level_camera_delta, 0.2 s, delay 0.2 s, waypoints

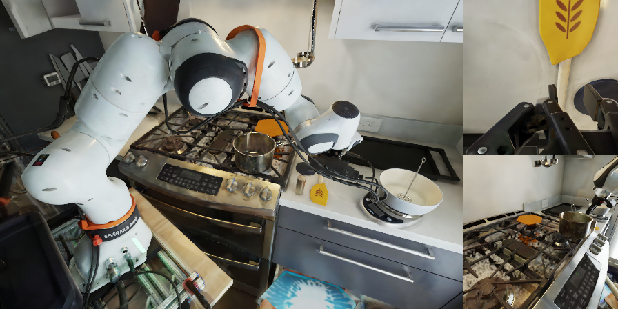R 342 589 667, 15 93 34, -92 0 40, 33. Camera 661, -2 60 80, 100 3 0

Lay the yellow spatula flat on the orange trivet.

R507550524500500500500
